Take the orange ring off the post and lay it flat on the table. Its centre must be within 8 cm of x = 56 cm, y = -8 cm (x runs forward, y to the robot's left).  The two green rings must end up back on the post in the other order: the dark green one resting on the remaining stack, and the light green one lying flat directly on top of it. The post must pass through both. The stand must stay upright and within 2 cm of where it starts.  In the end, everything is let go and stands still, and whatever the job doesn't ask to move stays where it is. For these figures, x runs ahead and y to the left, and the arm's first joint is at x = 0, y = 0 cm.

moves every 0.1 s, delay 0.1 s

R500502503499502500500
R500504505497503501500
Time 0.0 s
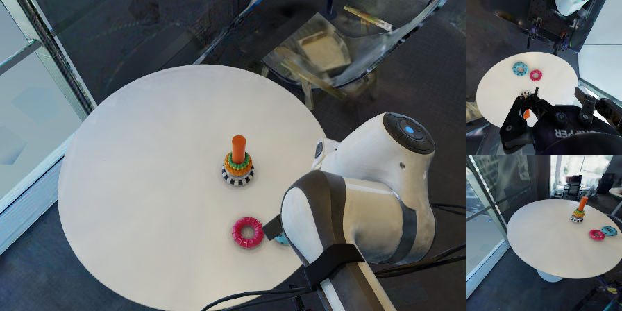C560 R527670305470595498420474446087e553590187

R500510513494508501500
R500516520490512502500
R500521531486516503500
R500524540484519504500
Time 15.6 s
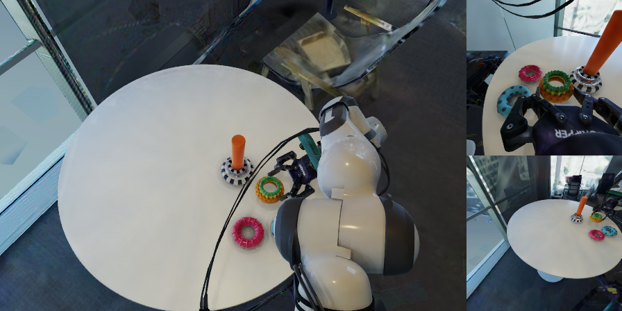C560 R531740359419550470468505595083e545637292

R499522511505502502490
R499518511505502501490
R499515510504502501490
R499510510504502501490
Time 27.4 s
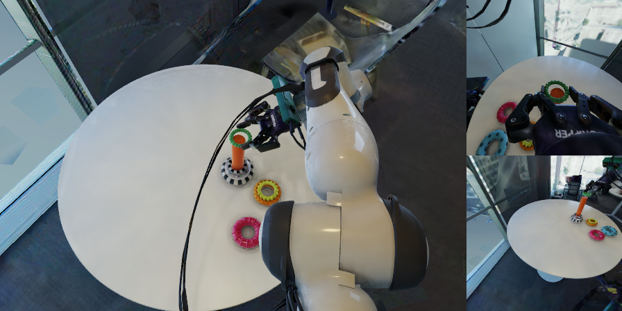C560 R505700380414549487485501599063e538619283

R497503504
R497503503
R497503502
R499502501
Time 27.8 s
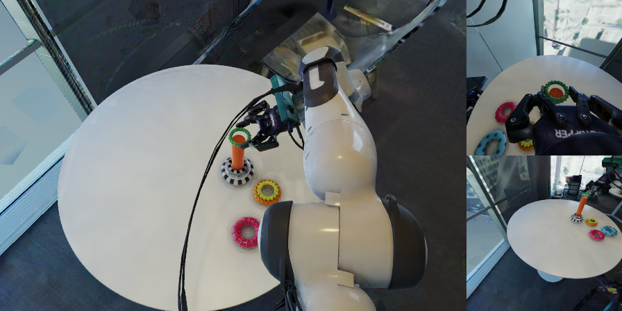C560 R504700381414550487486500599063e537619283

hold
hold
hold
hold
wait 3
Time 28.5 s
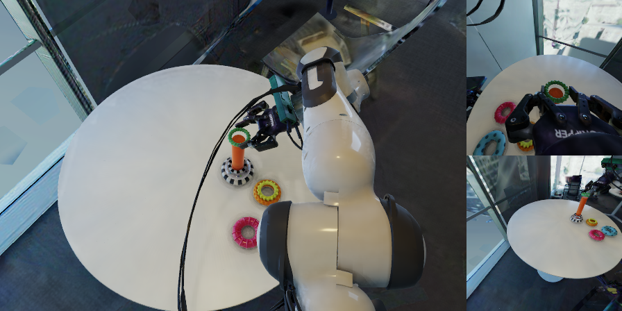C560 R504701381414550488486500599063e537619283

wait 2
R498503501
R497507502
R497507502
R497506502
R497503502
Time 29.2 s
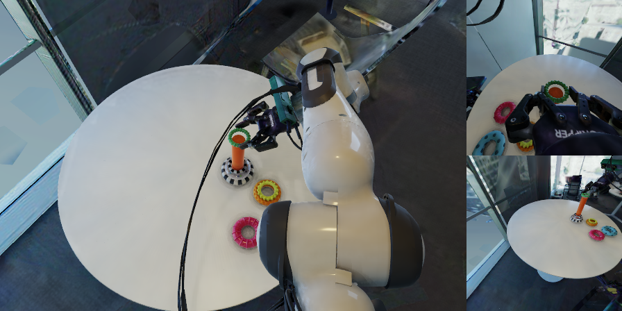C560 R504702381414550488486501599063e537619283

R498501501
R498505501
R498510501
R498517501
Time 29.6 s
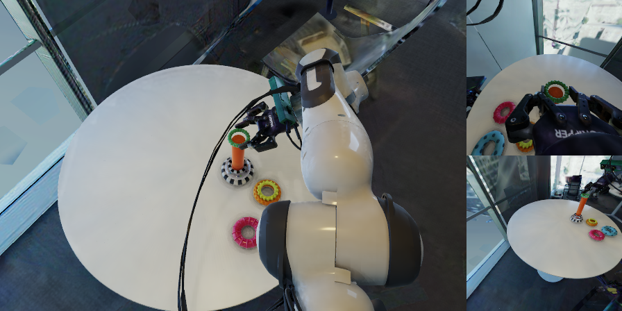C560 R504703382414550488486501599063e537620284

R498522501
R499532502
R499541502
R499536502
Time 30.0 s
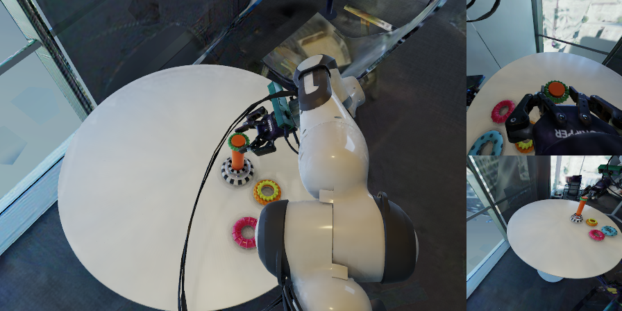C560 R504709382414550488487502599063e537623285

R499539502
R500540502
R501539502
R501537502
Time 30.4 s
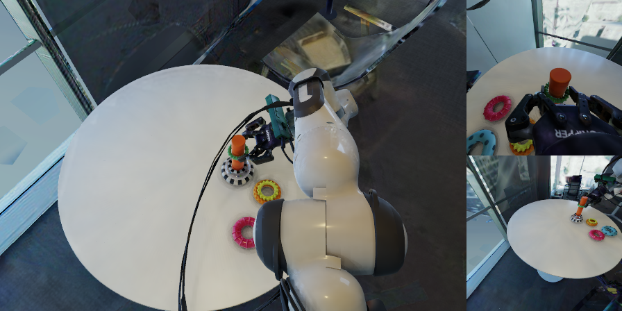C560 R504722381415551487487502599063e536628288

R501532502
R501526503
R501520503
R501515503
